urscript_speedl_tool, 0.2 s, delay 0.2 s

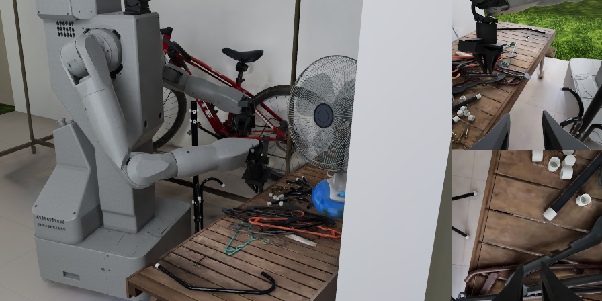R 133 822 1784, 15 94 31, 92 -2 -39, 15. L 66 666 2069, -20 28 -94, -98 1 21, 29. Camera 904, 0 34 94, 100 0 0

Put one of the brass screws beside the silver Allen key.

speedl(in_tool([0.153, 0.021, 0.108, 0.08, -0.13, -0.10]), a=5) # right
rq_move(209) # right
speedl(in_tool([0.000, 0.000, 0.000, 0.00, 0.00, 0.00]), a=5) # left
rq_move(171) # left
